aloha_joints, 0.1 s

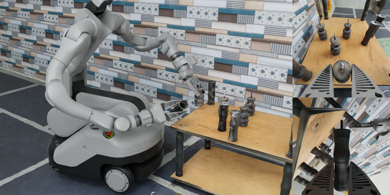R joints -68 -47 -26 -102 -95 -9 -36, 476 -66 486, 70 70 13, -51 37 78, 47. L joints 55 60 -2 -134 -101 56 47, 509 215 478, 66 -20 -73, -25 -97 4, 57. Base. Camera 871 -1616 1118, -33 88 -34, 93 36 0
[0.954, 1.047, -0.031, -2.344, -1.766, 0.981, 0.813, 0.48, -1.179, -0.827, -0.454, -1.777, -1.653, -0.151, -0.620, 0.39, 0.000, 0.000, 0.000]

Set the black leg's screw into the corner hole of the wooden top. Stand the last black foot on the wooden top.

[0.826, 1.042, 0.085, -2.302, -1.760, 1.007, 0.807, 0.15, -1.183, -0.827, -0.461, -1.793, -1.726, -0.202, -0.589, 0.02, 0.000, 0.000, 0.000]
